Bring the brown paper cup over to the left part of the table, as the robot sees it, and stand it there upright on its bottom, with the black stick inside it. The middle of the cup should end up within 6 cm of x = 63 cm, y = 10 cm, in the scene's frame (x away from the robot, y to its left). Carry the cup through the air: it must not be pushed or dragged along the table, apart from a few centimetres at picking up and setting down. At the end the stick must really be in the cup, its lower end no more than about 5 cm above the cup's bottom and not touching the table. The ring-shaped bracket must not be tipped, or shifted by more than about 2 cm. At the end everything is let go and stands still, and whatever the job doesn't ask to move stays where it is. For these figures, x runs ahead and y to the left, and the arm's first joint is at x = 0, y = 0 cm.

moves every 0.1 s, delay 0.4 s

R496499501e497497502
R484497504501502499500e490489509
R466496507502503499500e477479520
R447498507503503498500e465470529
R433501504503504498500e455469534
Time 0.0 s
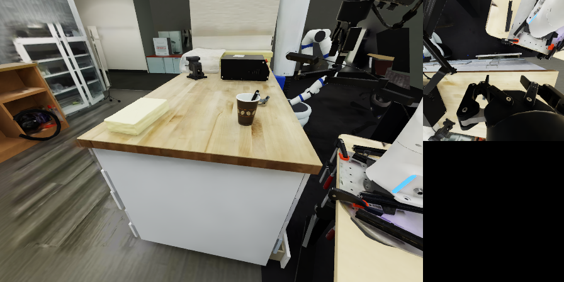C534 R607526406506599514473516405088e687457310

R421506498502504499500e447471537
R412514489501502501500e441476538
R409522480500502501500e438483535
R413528470499502502500e439490531
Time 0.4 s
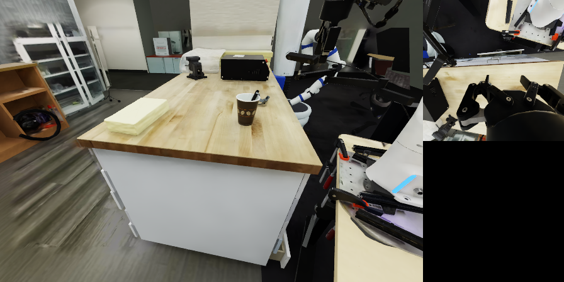C534 R591525408509598518469519407088e677449318

R421531464498501502500e443496527
R436530464497501502500e452501521
R453524469497501502500e464503514
R472513481e479503508
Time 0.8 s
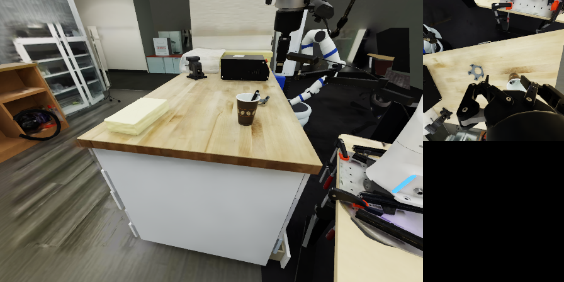C534 R555533401508598519466520408088e654440333

R491504494e493501502
hold
hold
hold
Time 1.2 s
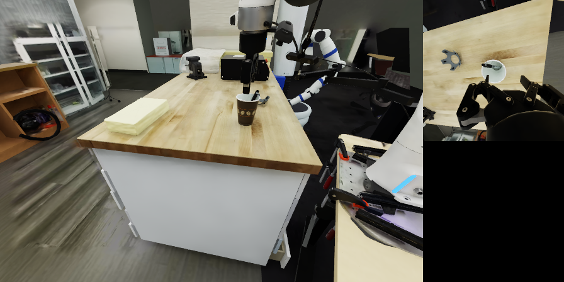C534 R530545387506599515465516408088e635440341

hold
hold
hold
R501506501499500500460
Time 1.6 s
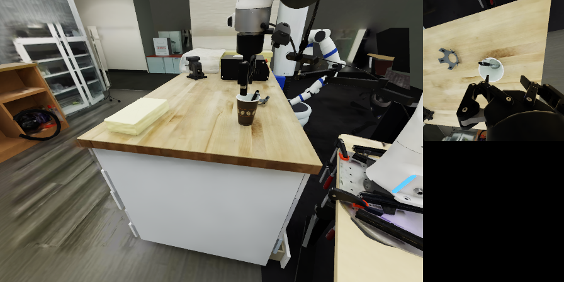C534 R529545386505599515464516408088e634440341

R502513502499500500460
R501519503500500500460
R499519503500500500460
R499515503500500500466
R500511503500500501476
R500506502500500501485
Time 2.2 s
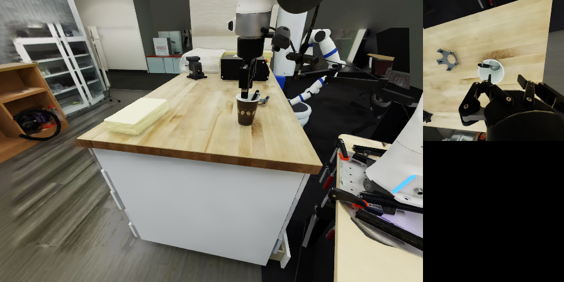C534 R530548386506599514464515408072e633440342

R500505502500500500494
R500505502
R500508502
R499508502
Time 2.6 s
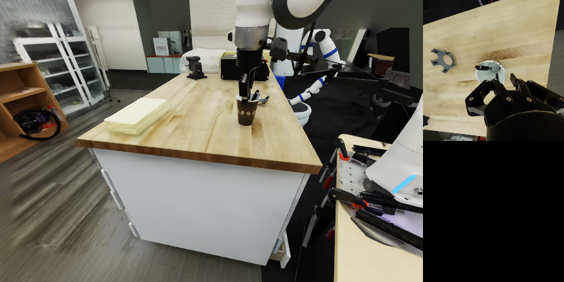C534 R530554387506599514464515408037e631441343

R499508502
R499505502
R499503501501500501467
R499501501501500501467
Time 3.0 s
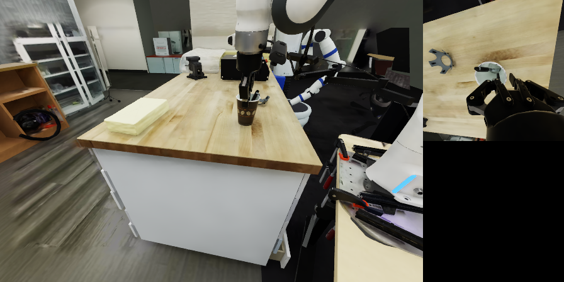C534 R530556388506599513464515408034e630441344

R500501500500500500469
R500500500500500500479
R500500500500500500488
R500500500500500500492
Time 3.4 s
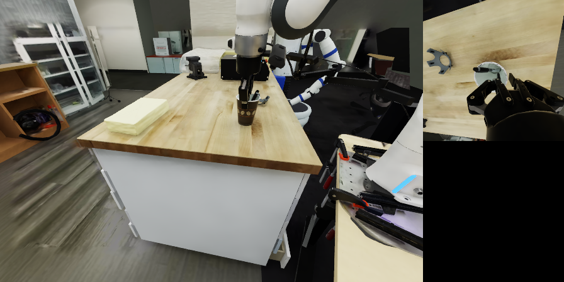C534 R530558388506599514464515408027e629441344

R500500500500500500492
R499489500500500500492
R498478501
R494470501
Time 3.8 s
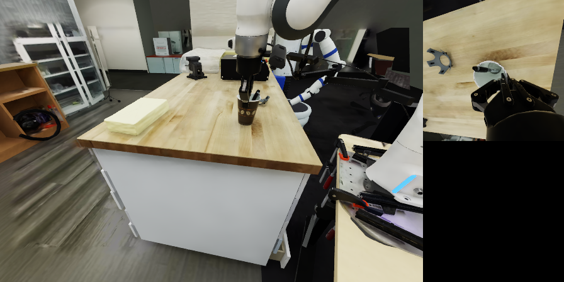C534 R530558388505599514464515408008e629441344

R490472502
R492486501
R497497501
R500503500
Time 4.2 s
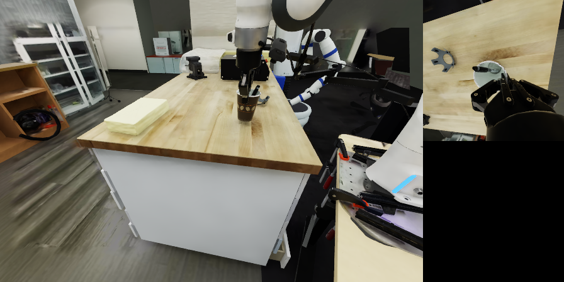C534 R529552389505599515464515408008e630441343

hold
hold
hold
R491500502
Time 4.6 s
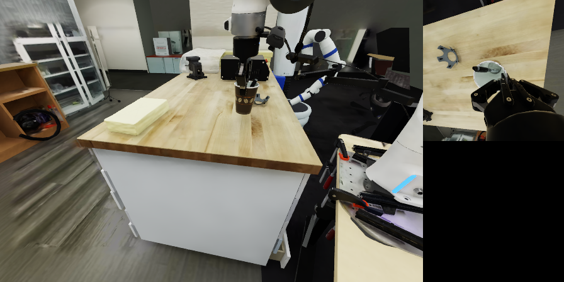C534 R527547389506599514464515408008e631441343

R482499504
R470499507
R466498508
R470497507
R471499507
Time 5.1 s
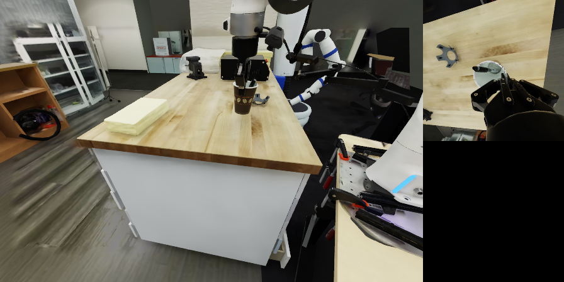C534 R524547389505599514464515408008e629441344

R469501508
R466503508
R481502505
R490508502
